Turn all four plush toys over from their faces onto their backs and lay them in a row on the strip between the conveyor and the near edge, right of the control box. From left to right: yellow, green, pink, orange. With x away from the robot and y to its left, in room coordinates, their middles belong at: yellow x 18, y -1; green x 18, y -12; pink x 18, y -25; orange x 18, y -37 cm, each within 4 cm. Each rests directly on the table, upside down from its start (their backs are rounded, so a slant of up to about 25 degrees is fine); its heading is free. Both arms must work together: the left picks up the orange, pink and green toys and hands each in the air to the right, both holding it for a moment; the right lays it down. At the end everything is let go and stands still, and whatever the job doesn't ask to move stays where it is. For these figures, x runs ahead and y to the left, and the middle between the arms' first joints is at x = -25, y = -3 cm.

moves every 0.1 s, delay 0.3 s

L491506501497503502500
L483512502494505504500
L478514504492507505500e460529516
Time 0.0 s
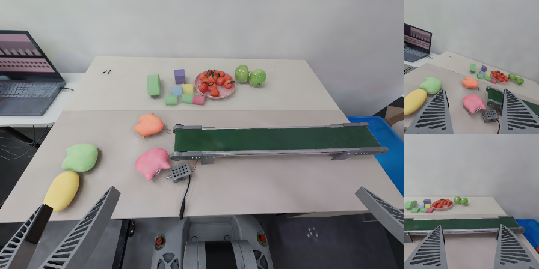C557 R588563265495539592600499506119e569521105 L456564263498534594594468513119e475520101

L475515506492509505500e448530521
L480513506493509505500
L480514506493508505500
L475517506491509506500
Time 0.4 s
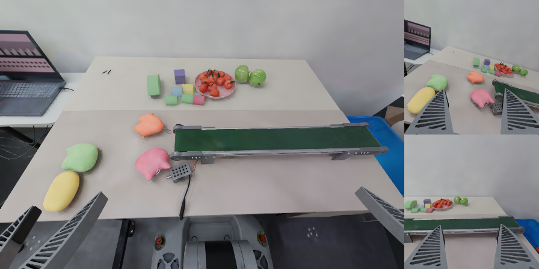C557 R588563265495539592600499506119e569521105 L447569262502543590596475510119e466527105

L477515505492508505500e450507523
L477514506493508505500e447496522
L472518504491509507500
L475516503492508506500
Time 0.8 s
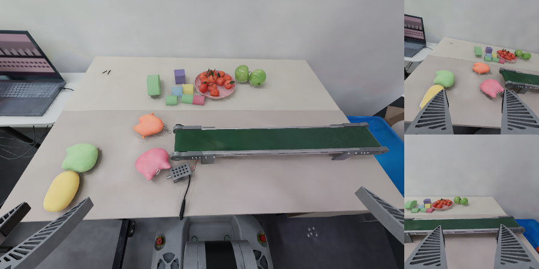C557 R588563265495539592600499506119e569521105 L437576263509554584598482501119e448535114

L475515504492508506500
L471518503490508506500e449470523
L472516503492507506500e455468520
L472516503492508507500
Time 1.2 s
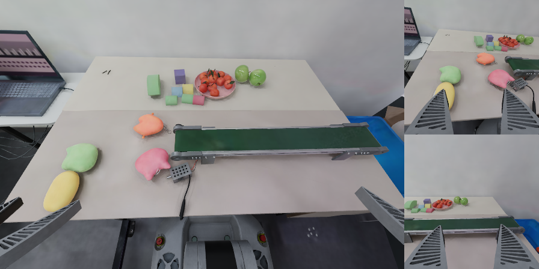C557 R588563265495539592600499506119e569521105 L428582264514564576599488492119e429532121

L472517502491508507500
L474515503492507506500
L486508502496504503500e481475514
L488507502497503503500e484476512
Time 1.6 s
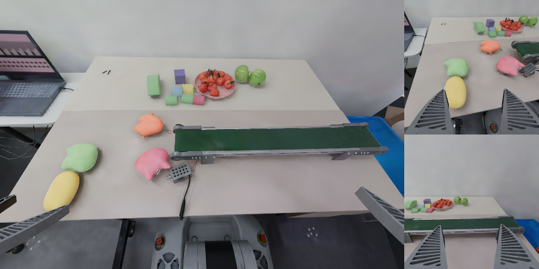C557 R588563265495539592600499506119e569521105 L417589265516574566598494483119e413521129

L486508501496504503500
L487508501496504503500
L489506501497503503500
L492505501497503502500
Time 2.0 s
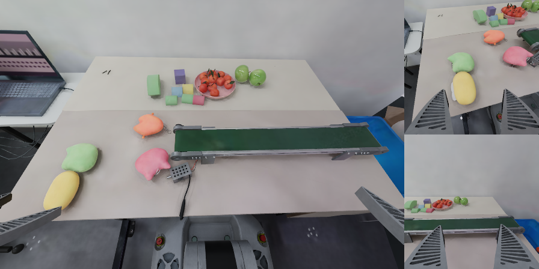C557 R588563265495539592600499506119e569521105 L411593265516578560597497478119e405513135

L493504501498502502500
L494504501498502502500
L495504500e494487508
L494504501498502501500e494486508
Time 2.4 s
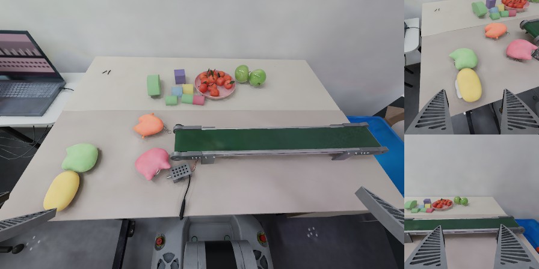C557 R588563265495539592600499506119e569521105 L407595265517582555596499473119e401507140

L493504500
L495502501
L498501500
hold
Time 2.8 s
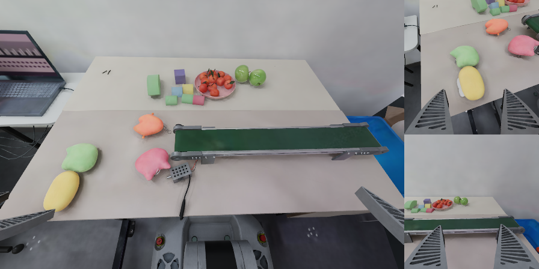C557 R588563265495539592600499506119e569521105 L405597265517583553596499471119e399503142

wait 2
L502513508499502501492
L504525515499504501492
L502522519501505501500
L501517518501503501500
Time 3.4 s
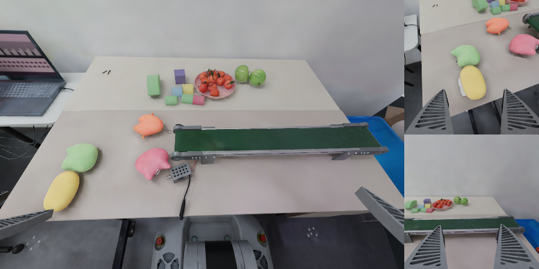C557 R588563265495539592600499506119e569521105 L404598265517584552595499470117e399503144

L502515515
L502511514
L502508512
L502506509
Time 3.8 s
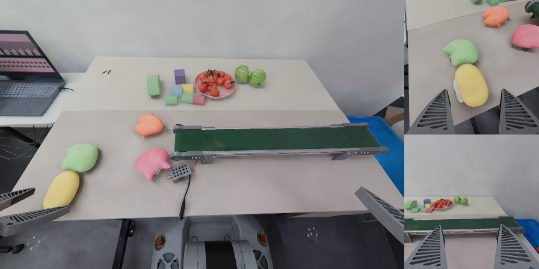C557 R588563265495539592600499506119e569521105 L406608270519585550594499465111e397504152

L501504508
L501504506
L501504506
L501504505
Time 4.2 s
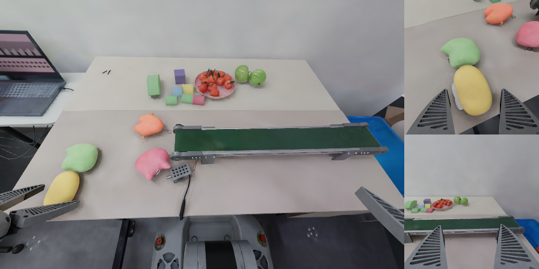C557 R588563265495539592600499506119e569521105 L407612273519585550594500465111e397505156

L501503505
L501503505
L501502504
L500500503
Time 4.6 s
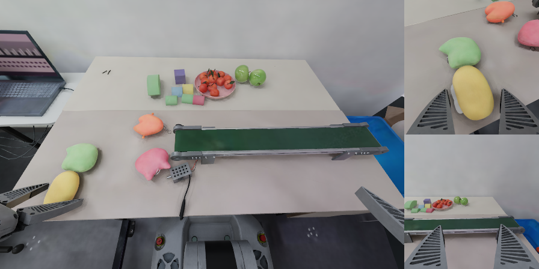C557 R588563265495539592600499506119e569521105 L407615275519585550594500465111e397506157

L500499502
hold
hold
hold
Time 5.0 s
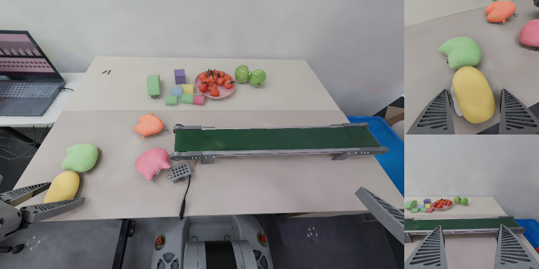C557 R588563265495539592600499506119e569521105 L407615276519584550594500465111e397507158

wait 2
R496500501501497501500 L501499501500499500460
R492499502502495501500 L501499500500500500460
R487499503504492502500 L501499499500500500460
R483498505505489503500 L500499499500500500460
R482498505505488503500 L499498500500500501460
R482497505506488502500 L498498500500500501460
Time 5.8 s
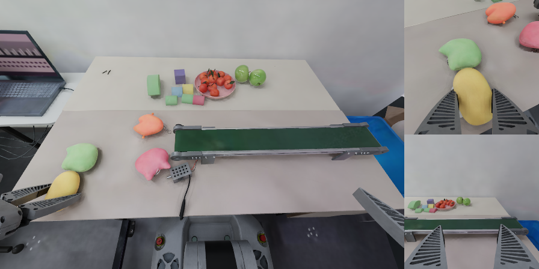C557 R586563265490538592599500510119e571522105 L407615276519584550594500466074e397507159

R482497505506488502500 L500488500
R482498506505488503500 L502478500
R483497506505489503500 L511472499499500494490
R485497505505490502500 L517470497498500488490
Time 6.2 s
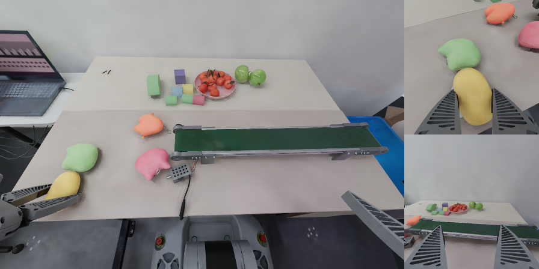C557 R579563267474531592596502527119e576526107 L408614276519584551594500466073e397506158

R489497504504493502500 L513477498498499490490
R488497504504492502500 L514481499497499488490
R485497504505489502500e520515513 L518479500496499484490
R483497505506488502500e522517516 L520476502497499482490
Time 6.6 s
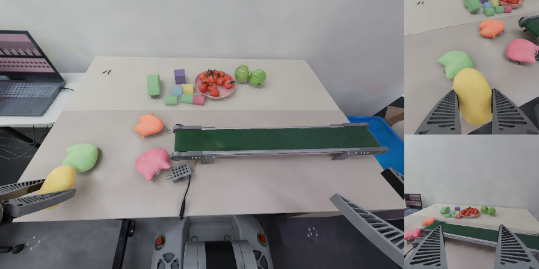C557 R573562268460524588591504540119e582531110 L412603276527582550593491465073e396504157

R483497506506488503500 L523476502497499482490
R483496506505488503500 L526478501497499482490
R483496506506488502500 L528479501497499482490
R484495506506489502500 L530480501496499482490
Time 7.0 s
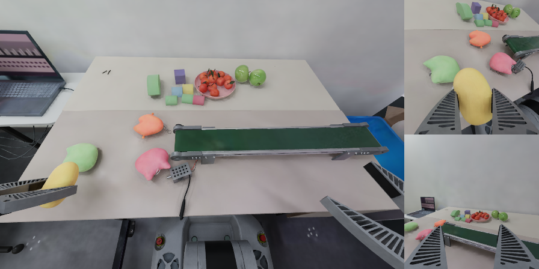C557 R567562269447517583584504553119e588537115 L421595276545576547589468467073e395502160

R484496506505489503500 L531480501496499482490
R489496504504493502500 L518486502498500489490
R489497504504493501500 L519487502499500489490
R486497503504491502500 L528484501498499485490
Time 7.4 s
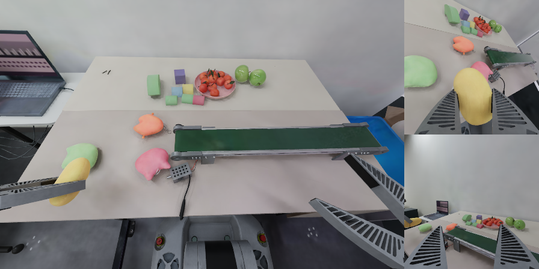C557 R561562271433510574575503567119e593543123 L434588276563564544577444470073e395503164

R490497504504493502500 L522487502498499488490
R490496504504493502500 L523487501498499489490
R486496503504491502500 L530484501498500486490
R489497504504492502500 L525489500498500488490e501503507
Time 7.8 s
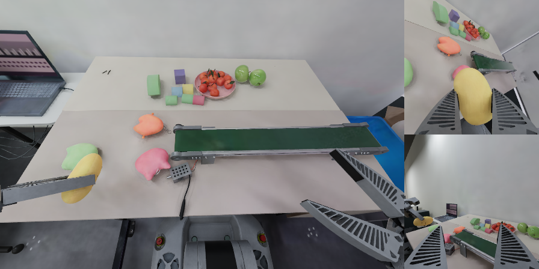C557 R556561272426505567567502574119e597548131 L444582276574552543566430472073e396505167

R490496504504492502500 L524487502498499488490e501503507
R488496504504491502500 L528486502498499487490
R489496504504493502500 L524489501498500489490
R490496505504493502500 L525487501498500488490
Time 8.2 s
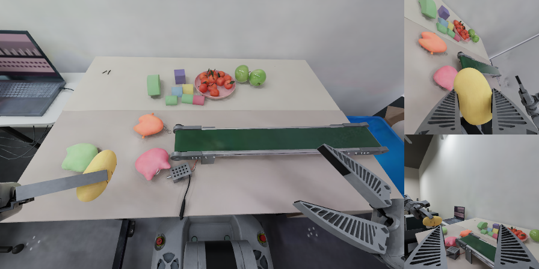C557 R552561273420501559559500580119e599551137 L453578276581541542554420474072e396508169

R487497504505491502500 L531484501497500485490
R490496504504493502500e515503522 L527487500498500488490
R491495505504493502500e518501522 L526487501498499488490e503510504
R489498504504491501500 L532485500497499485490e505512504
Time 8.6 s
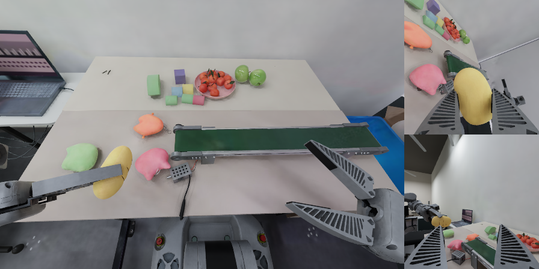C557 R547561274413495549549498587119e600555147 L465573277587526541538410476072e397513171

R491498504504493501500 L526489501498500488490
R491496505505493502500 L526487502499500488490
R488496504505491502500e513501530 L530483503498499486490
R490495506504493502500e518497526 L526487502498499488490
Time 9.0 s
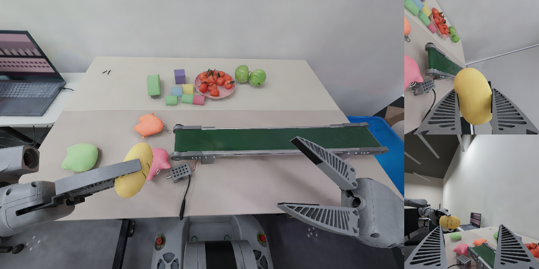C557 R542561275408491538539495592119e605557157 L477568277591511541520404480072e399519172

R493497506504493501500 L527486500499500487490
R490497506505492502500 L531484500498500485490e512520504
R492496506504493501500e507499528 L525485501498500488490e509514504
R491495506504493502500e509497529 L524486502498499488490
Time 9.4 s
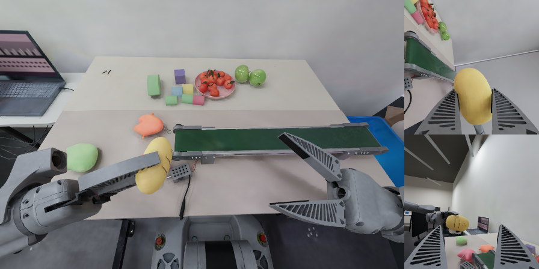C557 R537560275405486527529492596119e607557167 L488563277591496542504402483072e403526173

R492497506505492501500 L528483502498499486490
R492496506505494501500 L526486501499500488490
R494494506504496502500 L520486501500500492490
R494496503502496502500e508494519 L517487502500499495490
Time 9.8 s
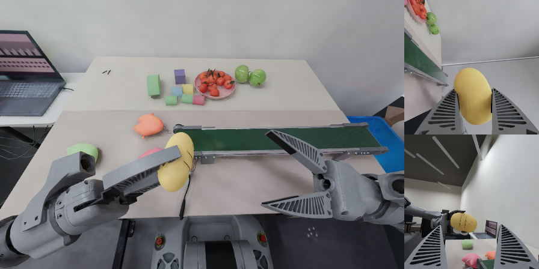C557 R532560276403483516518488598119e608558177 L499558277588481542486402486072e407533174

R497497504502496500500e512492518 L516489500500500496490
R500498506503498499500 L513492499499500497490
R499497504502498500500 L510494500
R498498501e508494510 L508494500500500498490
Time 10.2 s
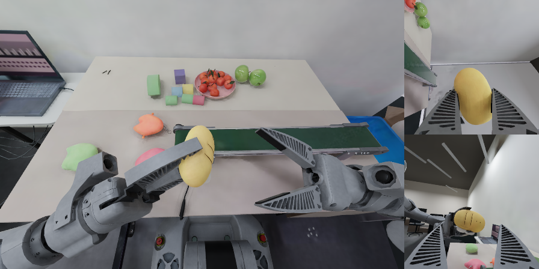C557 R529560277402480508511486598119e608557186 L507553278586472543475404486072e412539174

R500498502502499500500 L507495500
R501498504 L507495500500500498490
R499498502501499501500 L506495500
R498499500e508494510 L506496500
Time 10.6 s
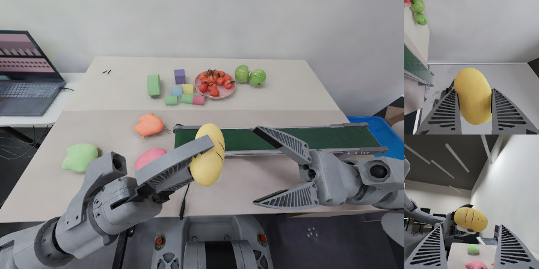C557 R528559277402480504508484598119e610555190 L510551278585470543473405487072e413540173

R500498502501499500500e509493511 L506496500500500498490
R503497505 L504496499
R502498504 L501497500
R501499502 L500498500
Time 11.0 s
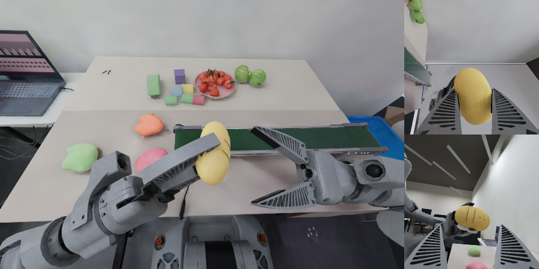C557 R527559277402479503506484598119e612554192 L513550278585469543471405487071e414541173

hold
hold
L500498500
hold
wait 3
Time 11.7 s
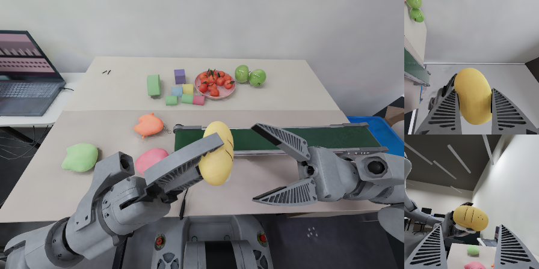C557 R527559278402479503506483598119e613553194 L513550278584468543470405487071e415542173

R486494502502499499500
R474489503504498498500
R472487501504497498500
R476490501
R479494500e505496506
R481496499e506495505
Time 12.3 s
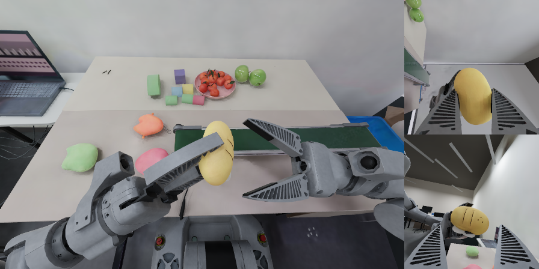C557 R523557279402480502506480598119e612553195 L513549278584468543470405487071e415542173

R488493502
R490494501
R490498498
R491499498
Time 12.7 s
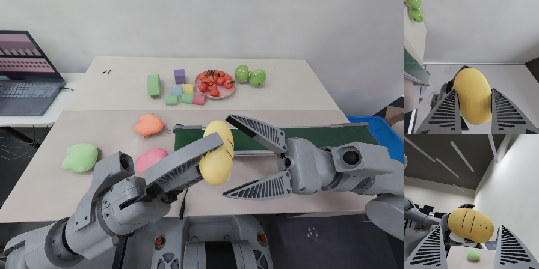C557 R514554280402481500504479598119e613552197 L513549278584467543470405487071e415542173

R492500499e504496504
R492500499e505496504
R495496501
R494496500
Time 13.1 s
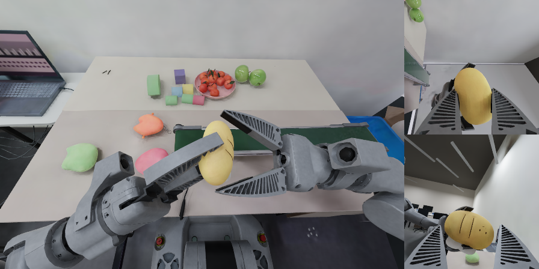C557 R511553280402481500504479598119e613552198 L513549278584467543470405487071e415542173

R495498499
R497499498
R498500498
R498501498
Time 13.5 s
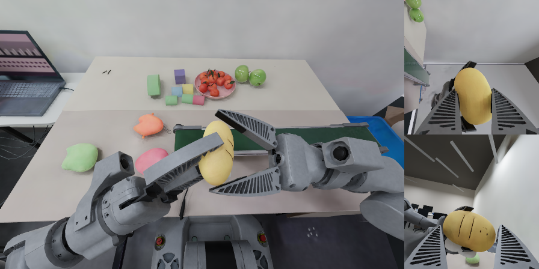C557 R509552280402481500504479598119e614551199 L513549278584467543470405487071e415542173

R498502498
R498502498
R498501499
hold
hold
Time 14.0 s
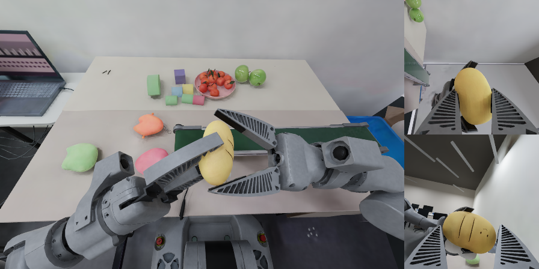C557 R509552280402481500504478598119e613551199 L513549278584467543470405487071e415542173

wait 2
R499500500500500500494
R499500500500500500494
R499499500500500500488
R499499500500500500488
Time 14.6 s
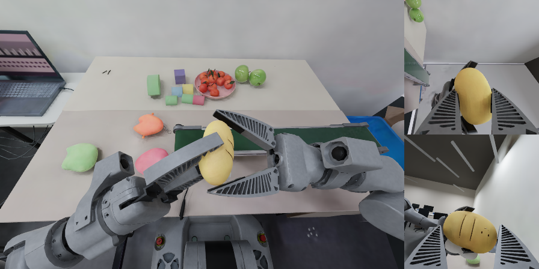C557 R508552280402481500504479598119e613551200 L513549278584467543470405487070e415542173

R499500500500501500488
R500500501500501500488
R500500500500500500494
R501500500500500500494
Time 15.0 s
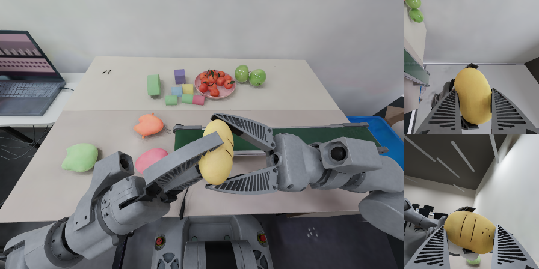C557 R508552280402481499504478598104e613551200 L513549278584467543470405487070e415542173

R501500500500500500494
R500500500500500500504
hold
hold
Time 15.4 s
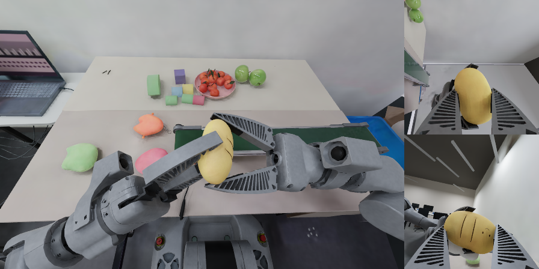C557 R508552280402481500504478598104e614551199 L513549278584467544470406487070e415542173

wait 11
R501501500 L501501499500501500540
R502501500 L500501499500501500540
R509504499 L490506496500500501540
R515506499500500499500 L480510494500500502519
R516508500499501494500 L472514496499499510510
R514510500497502490500 L470516498499498517505
